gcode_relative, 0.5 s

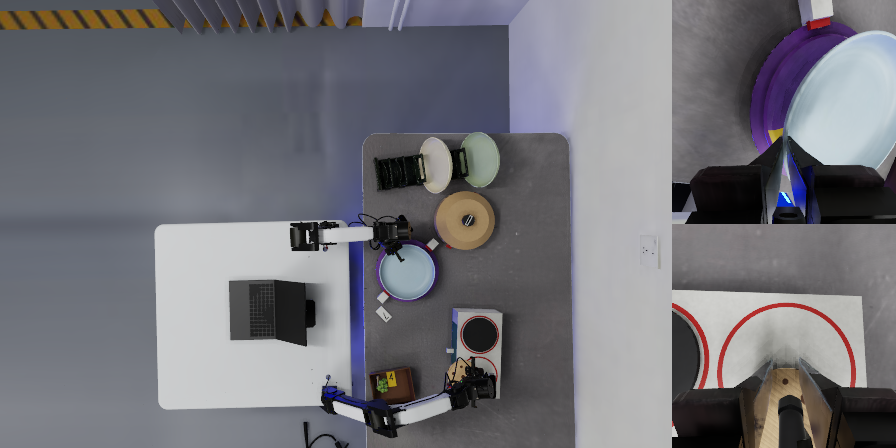R 526 -211 112, 50 -1 -87, -2 -100 0, 22. L 239 240 81, 26 -35 -90, 45 -78 43, 3. Camera 63 333 2005, -1 0 -100, 100 -2 -1

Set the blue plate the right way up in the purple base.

T1 G91 G1 X0.2 Y0.0 Z-0.3 A0.0 B0.0 C0.0 S22.5
T2 G91 G1 X0.9 Y-1.4 Z-6.2 A-2.0 B1.0 C2.7 S0.0
